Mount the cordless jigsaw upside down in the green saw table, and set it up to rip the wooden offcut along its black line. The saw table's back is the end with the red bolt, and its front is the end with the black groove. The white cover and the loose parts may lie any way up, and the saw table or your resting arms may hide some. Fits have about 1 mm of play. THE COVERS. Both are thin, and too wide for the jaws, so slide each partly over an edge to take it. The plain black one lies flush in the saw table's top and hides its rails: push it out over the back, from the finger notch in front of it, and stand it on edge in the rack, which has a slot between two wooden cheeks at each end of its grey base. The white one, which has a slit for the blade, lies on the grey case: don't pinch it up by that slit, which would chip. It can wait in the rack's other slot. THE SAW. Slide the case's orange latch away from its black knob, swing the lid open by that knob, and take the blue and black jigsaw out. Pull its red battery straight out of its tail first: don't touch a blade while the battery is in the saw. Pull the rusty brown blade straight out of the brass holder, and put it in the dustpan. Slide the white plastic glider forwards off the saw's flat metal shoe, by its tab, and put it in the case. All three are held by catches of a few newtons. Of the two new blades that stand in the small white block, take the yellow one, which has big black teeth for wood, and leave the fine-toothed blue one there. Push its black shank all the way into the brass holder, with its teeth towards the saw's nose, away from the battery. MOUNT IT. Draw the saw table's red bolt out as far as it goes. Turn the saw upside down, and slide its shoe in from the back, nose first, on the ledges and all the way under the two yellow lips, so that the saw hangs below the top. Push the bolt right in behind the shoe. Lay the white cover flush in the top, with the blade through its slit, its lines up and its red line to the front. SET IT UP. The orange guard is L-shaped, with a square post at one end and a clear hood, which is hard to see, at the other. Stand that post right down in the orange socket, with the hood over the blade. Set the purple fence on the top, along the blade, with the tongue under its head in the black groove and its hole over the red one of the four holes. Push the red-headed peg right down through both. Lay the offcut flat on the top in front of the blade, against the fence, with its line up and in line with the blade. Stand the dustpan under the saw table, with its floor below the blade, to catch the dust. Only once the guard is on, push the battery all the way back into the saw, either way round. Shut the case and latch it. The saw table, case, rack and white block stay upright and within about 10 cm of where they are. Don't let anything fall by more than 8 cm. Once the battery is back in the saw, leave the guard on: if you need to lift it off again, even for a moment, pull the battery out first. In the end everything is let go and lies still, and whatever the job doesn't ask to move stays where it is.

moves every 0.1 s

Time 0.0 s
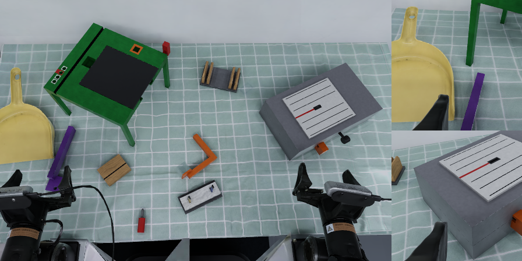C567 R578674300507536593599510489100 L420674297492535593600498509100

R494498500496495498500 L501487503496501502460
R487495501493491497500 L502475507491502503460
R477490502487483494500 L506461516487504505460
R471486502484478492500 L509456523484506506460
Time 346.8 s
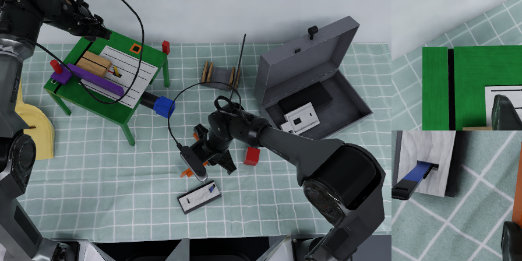C567 R513703311491599492441501581014 L447651375523586545587502452028

R484452486497530511490 L530451475522531509500
R481451481494538514490 L534451470527536511500
R481451477492541516490 L535453469529536511500
R484453474489540516490 L532456466530535512500
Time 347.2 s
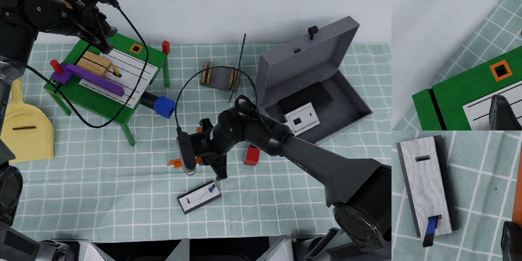C567 R507688306473596494478500597014 L457637366533576556561528426030

R485454474488538516490 L529457463532533513500
R489461478489532514490 L525460460533531514500
R491467481490526511490 L523461458535530515500
R495479487493515507490 L518465456536527516500
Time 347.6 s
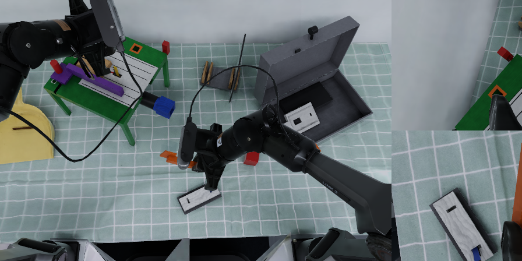C567 R504677300459591495512511599014 L466625353544562565525562425030

R498488493496507504490 L514468455536525517500
R500493496 L492485466533512523500
R501495497 L472501476530500527500
R501495497 L458511493529487526500
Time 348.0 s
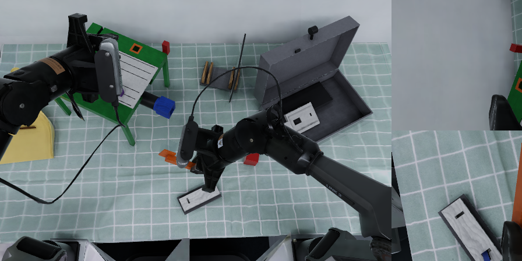C567 R503675299457590494515514598014 L463623342539549578495585448030

R501495498 L456512504526482521500
R501496498 L469504507522485512500
R500498499 L504511491518502506500
L535521473516518503500
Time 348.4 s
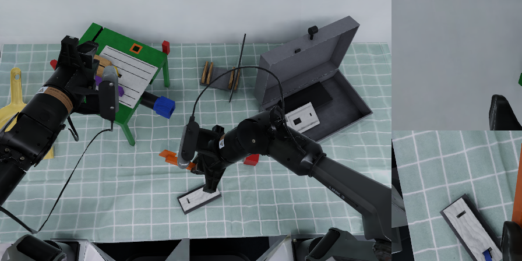C567 R504674298456590494515513598014 L456628342522536591484593467030

L549531460510526503500
L549535455505529503500
L553550432501537505500
L559566409499546506500
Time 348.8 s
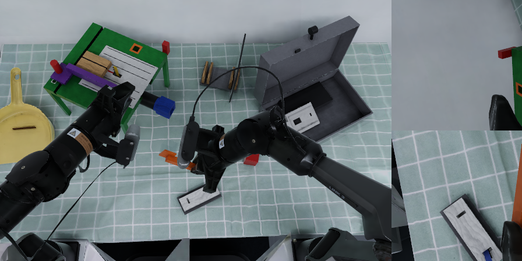C567 R504674298456590494515513598014 L473643325551534579469593479030

L546554423499538505500
L528533448500525503500
L516524455500520501500
L515529447498522501500
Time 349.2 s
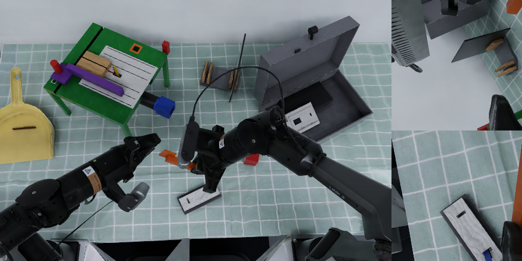C567 R504674298456590494515513598014 L483657306571539559459591489030

L515531458497521501500
L516526476497517501500
L511513491499510500500
L505508497499505500500
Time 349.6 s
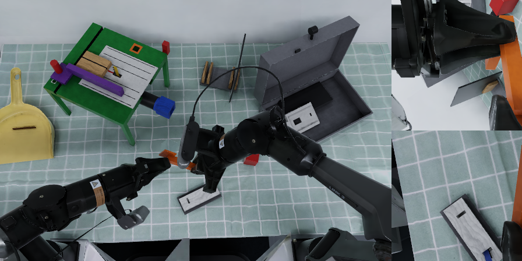C567 R504674298456590494515513598014 L488663298580540545457590495030

L500505499
L499504499
L499504499
L499504499
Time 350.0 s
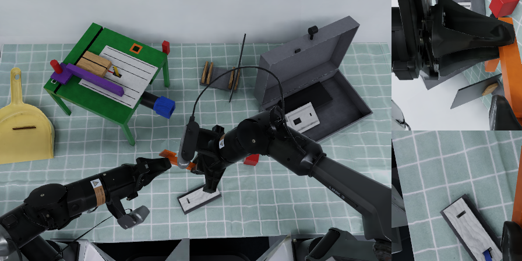C567 R504674298456590494515513598014 L488664297580540543457590496030

L499503499
hold
hold
hold
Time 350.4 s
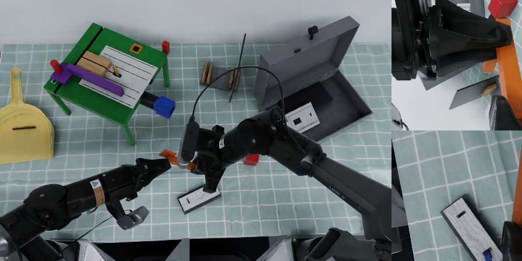C567 R504674298456590494515513598014 L488665297581541543457590495030

hold
L507503503
L513506506
L516506508
L516503508500499500500
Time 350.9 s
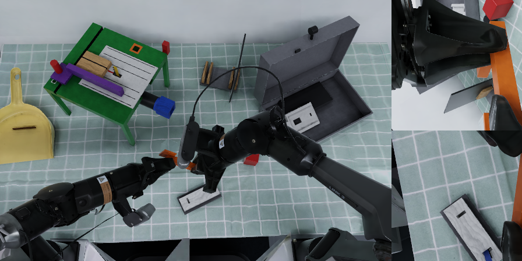C567 R503674298456590494515513598014 L491668299580543543456589494030

L515501508
L515501507
L514502508
L514502507
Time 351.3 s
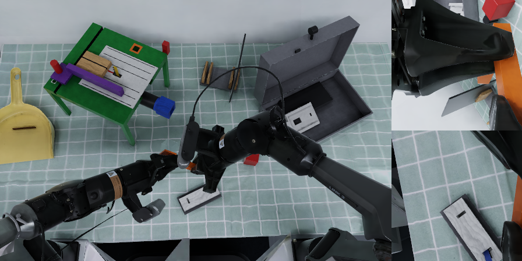C567 R503674298456590494515513598014 L494670301579544543455589493030

L511499505
L508497502
L505496501
L504495500
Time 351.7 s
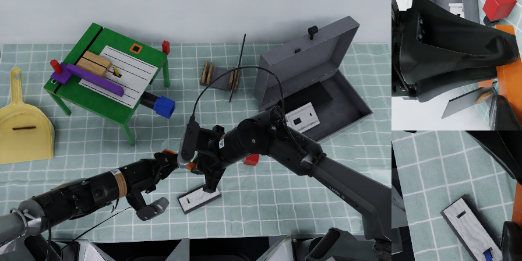C567 R504674298456590494516514598014 L496671302579544543454589494030

L504495500500500498470
L504495500500500498470
L501499500500499499484
L500501500500499500487
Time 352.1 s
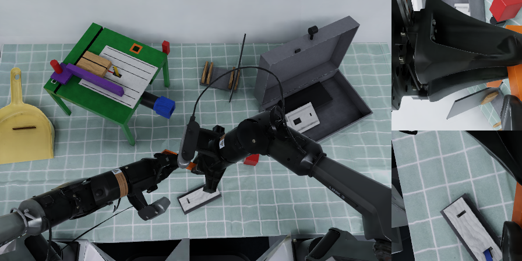C567 R504674298456590494515514598014 L497670302580542544456590495014

L500501500500500500487
L500501500499500500487
hold
hold
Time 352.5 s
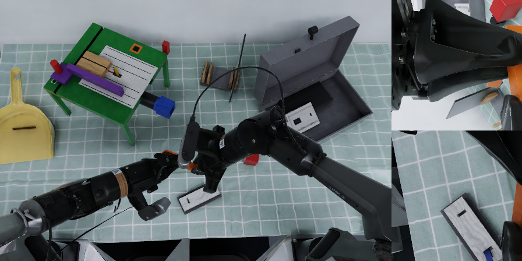C567 R504674298457590494515514598014 L497670302580542544456590494014

hold
hold
R500499501501500500517
R499499501501500500517
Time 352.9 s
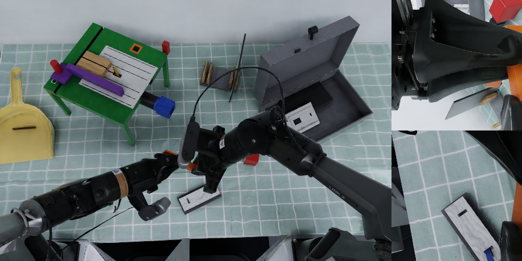C567 R504674298457590494515514598022 L497670302580542543456590493014

R499499501501500500513
L500498500
L500497500
L500497500
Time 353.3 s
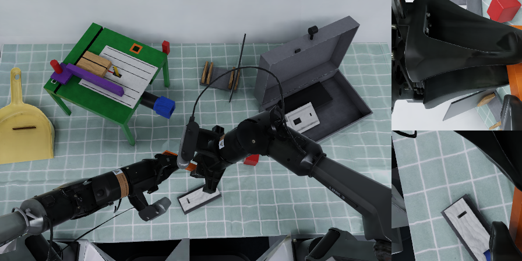C567 R503674298456590494515514598029 L497671302580543543456590493014

L500497500
L500497501
L500498500
L500498500
L500498501
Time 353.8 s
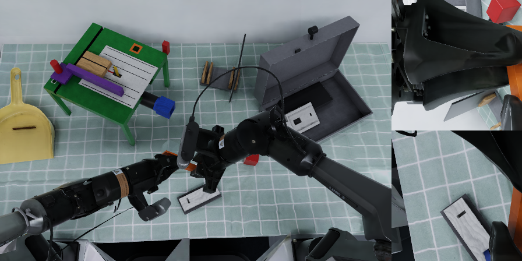C567 R503674298457590494515513598029 L497671302580543543455589494014

L499498501
L500498501
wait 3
R506490501
R512479502
R521470506500504499500 L498495511498495499490
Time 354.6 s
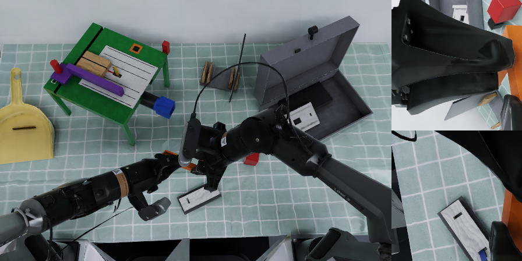C567 R504670299455589497515511598029 L497670302580542543456590494014

R529468509500508499500 L497491521497490499490
R542473522502519499500 L494485534494484498490
R552478532504528499500 L492481542491479497490
R560480537506536499500 L489478545488477495490
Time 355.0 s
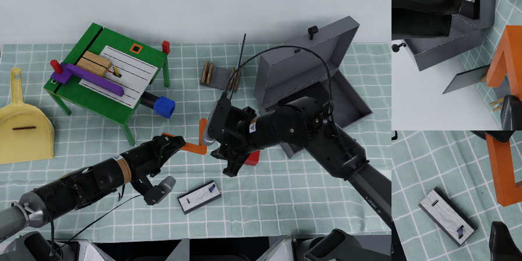C567 R515660306455589507531508595029 L496665311574542552459590485014

R565482535506538499500 L487478544486476494490
R569484529506540500500 L481474550483471492490
R570484526507540501500 L476469555480466490490
R572483519508541501500 L473470551480467489490
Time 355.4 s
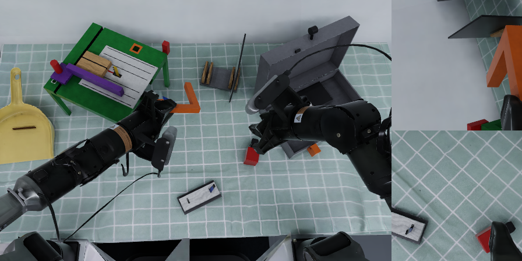C567 R536652317463587533568501573029 L491653328560544567477590462014

R573482515509541502500 L473475543482469489490
R574482507510541502500 L473479533482472488490
R574482502510541503500 L473480528481473486490
R571483495511540503500 L474484524479475485490
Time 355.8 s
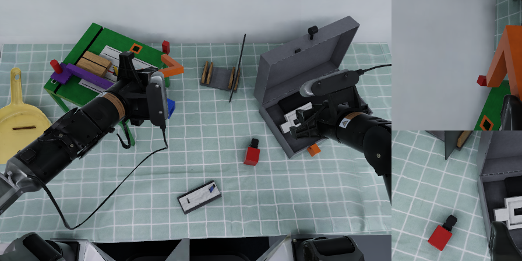C567 R559644321482580557594497535029 L482642340542549577507583444014

R567483491511538503500 L477488521477476483490
R554487488509532502500 L480497520476478482490
R543490488508526501500 L482503519476479481490
R526497492504515501500 L483510520476480480490
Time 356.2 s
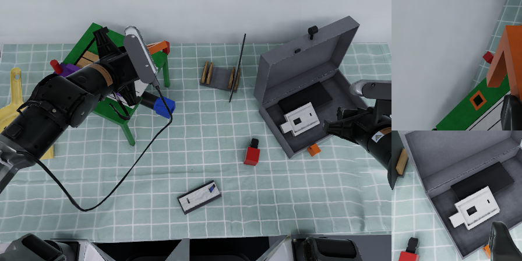C567 R579637318505571570600498495029 L473636348533559574543561433014

R514502497501508500500 L483515522476480479490
R506505500 L483518525477480479490
R503505500 L482520526478480478490
R503505500 L481520527480481477490
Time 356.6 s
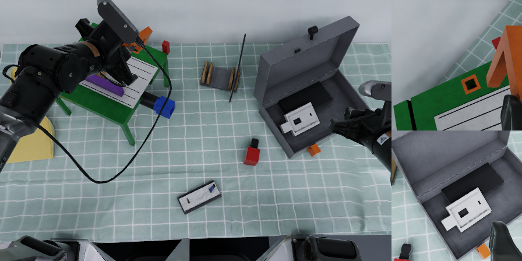C567 R581637317508571570600498491029 L467639355531567568567536435014

R502506500 L481519528481481476490
R501505500 L482517527482482476490
R501503500 L483515525483484477490
L487515520486487480490
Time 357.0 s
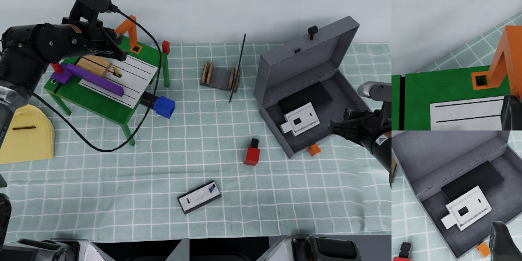C567 R581638317508571570600498490029 L460643364534570563585505448014

L490515517488489483490
L497518510492493488490
L503520506494496492490
L505517502496498496490
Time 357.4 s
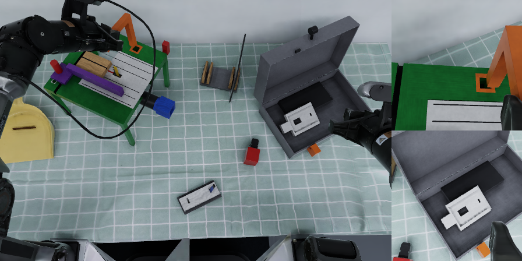C567 R581638317508571570600498490029 L458647368538570560590487458014

L504513502497499498490
L503510501
L502508501
L502508501
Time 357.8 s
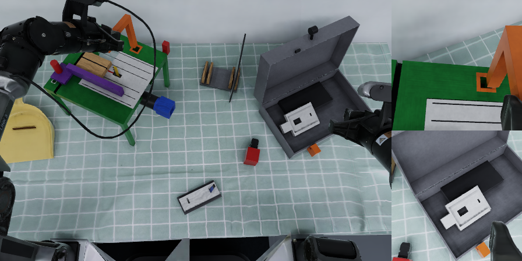C567 R581638317508571570600498490029 L458648368538570560590486459014

L502508501
L502507501
L501505500
L501502500
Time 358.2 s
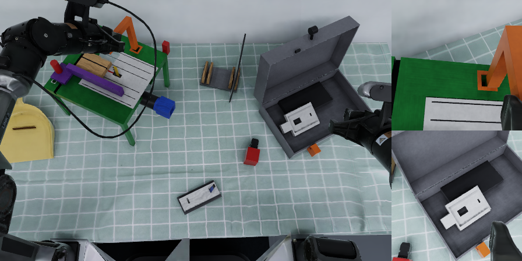C567 R581638317508571570600498490029 L458650368539571559590485460014

hold
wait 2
L501502500502501500490
L502504499503502501490
L502503499
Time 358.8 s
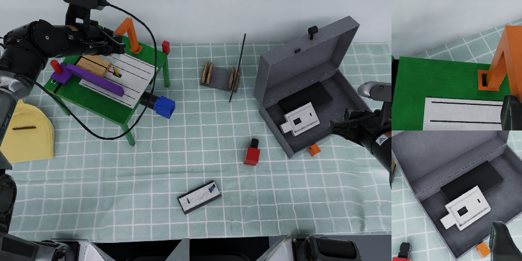C567 R581638317508571570600498490029 L458651368539570560590485459014

L502499499
L502501499
L502506499
L502505499
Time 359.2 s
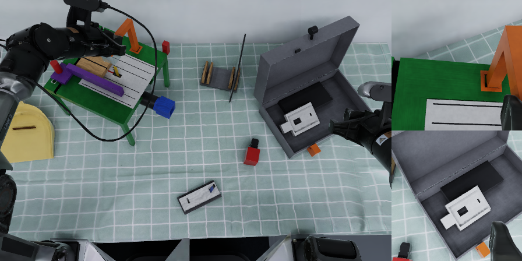C567 R581638317508571570600498490029 L458653369539569561590486459014

L502504498
L501502499
L499501501499501500490
L499501502
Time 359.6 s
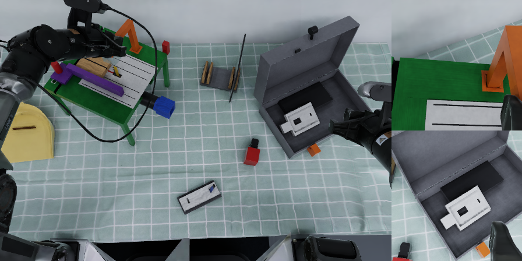C567 R581638317508571570600498490029 L458653369539569561590486458014

L499500503
L499499503
L499499504
L500499502502500501490
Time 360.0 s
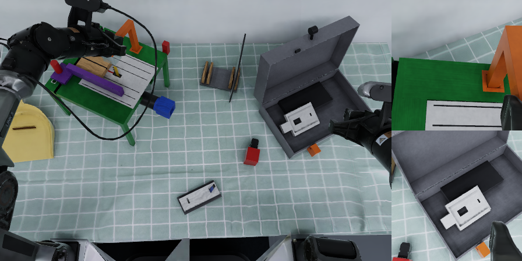C567 R581638317508571570600498490029 L458654370539570560590485458014

L501499500505500502490
L501500499507500502490
L501499498509500503490
L501497497509500503490
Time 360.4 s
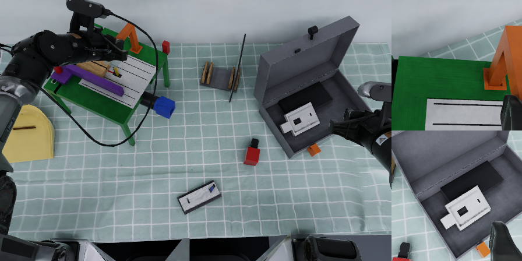C567 R581638317508571570600498490029 L458655369538568562590488458014

L501497497509500503490
L501496497510500503490
L501495496510500503490
L501494496510500503490
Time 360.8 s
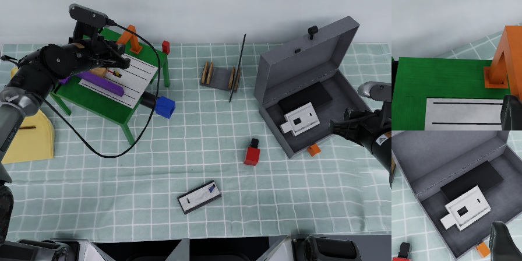C567 R581638317508571570600498490029 L459657367536564567590495457014

L501493496509500502490
L501494497507500501490
L501495498505500501490
L501495498503500501490
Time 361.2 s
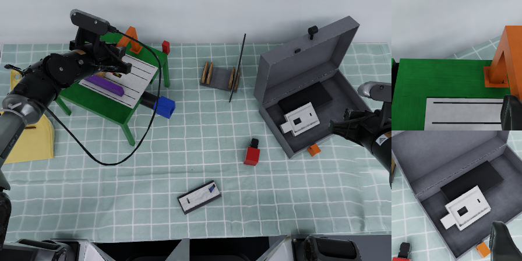C567 R581638317508571570600498490029 L459658367535562570590498457014

L501496497
L501495498
L501494498
L501493498
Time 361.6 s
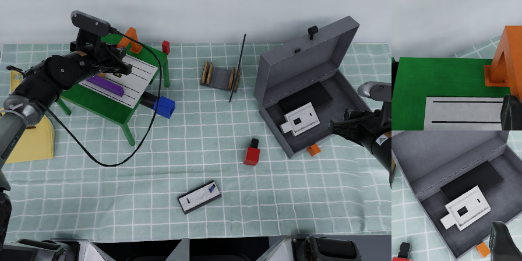C567 R581638317508571570600498490029 L459658367535561571590498457014

L501493498
L501494498
L501494498
L501495498
L500496499
L500498499
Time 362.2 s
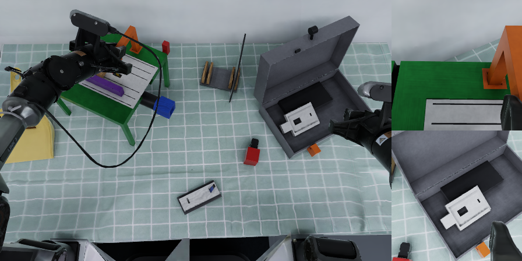C567 R581638317508571570600498490029 L459657366535560572590499457014

hold
hold
hold
hold
L500506500
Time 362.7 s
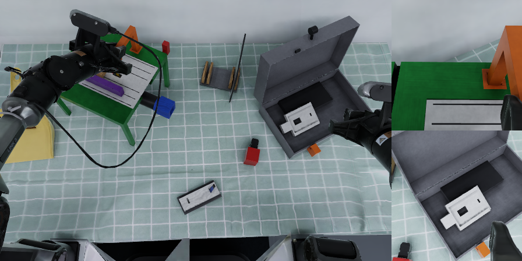C567 R581638317508571570600498490029 L459657366535560572590499457014

L500511500
L500515501
L500517501
L501514501
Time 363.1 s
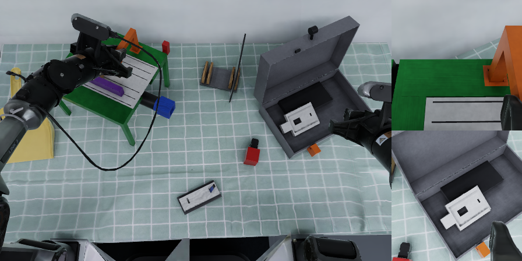C567 R581638317508571570600498490029 L459659366535559573590501456014

L501512501
L500509501
L500508501
L500508501
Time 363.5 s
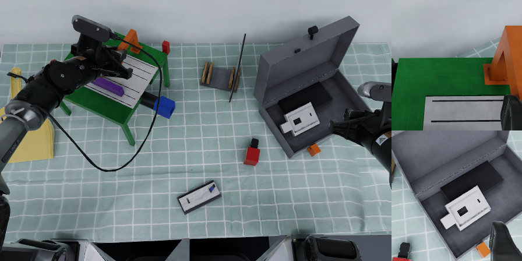C567 R581638317508571570600498490029 L459660366535559573590501456014

L500508502
L500507501
L500505501
L500502500
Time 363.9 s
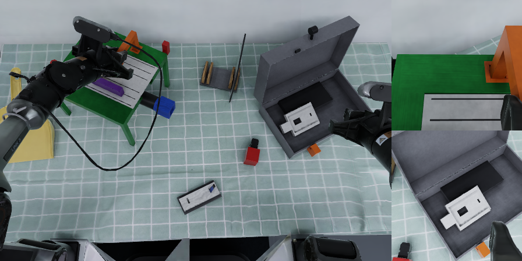C567 R581638317508571570600498490029 L459661366535560572590500457014

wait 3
L500501500500500500514
L500501500500500500513
L500501500500500500510
hold
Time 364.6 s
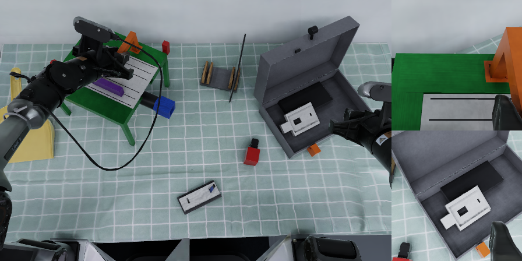C567 R581638317508571570600498490029 L460661366535560572590499457025

hold
hold
R495511506497501503525 L495494493
R490522511495502505525 L491488486
R480540516491504508513 L488479478
